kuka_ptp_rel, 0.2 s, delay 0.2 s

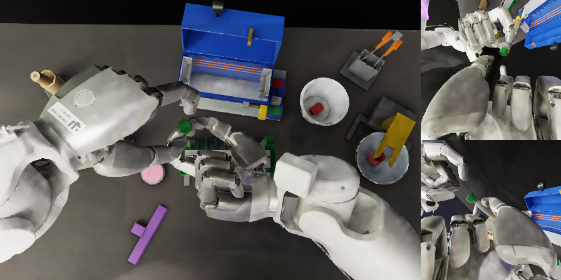R joints 33 -38 44 113 89 -33 -15, 408 52 330, 68 61 40, 64 -76 6, 11, tips -48 -78 195, -46 -94 195, -29 -70 100, -9 -76 95, 9 -85 85. L joints 93 -69 9 126 -67 13 -20, 399 50 388, 6 -58 -81, 96 -18 21, 28, tips -46 78 194, -44 113 193, -23 78 97, -4 79 90, 17 85 83. Camera 302 11 866, 16 1 -99, 4 -100 -1

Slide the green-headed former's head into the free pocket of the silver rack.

R: PTP_REL {A1 -9.31, A2 -2.79, A3 -0.74, A4 0.29, A5 -2.26, A6 9.20, A7 -3.86}
R: GRIP(0.0)
L: GRIP(30.3)
